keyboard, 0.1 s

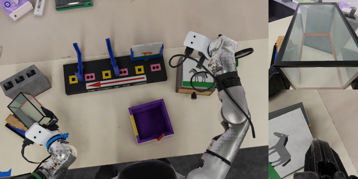R 224 834 366, -14 94 31, 42 -23 88, 0. L -309 838 153, -66 27 70, 68 -19 71, 62. Camera 958, 0 96 28, 100 0 0

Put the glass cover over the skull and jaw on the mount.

L> a8 f1 s3 k1 q2 j1 x41
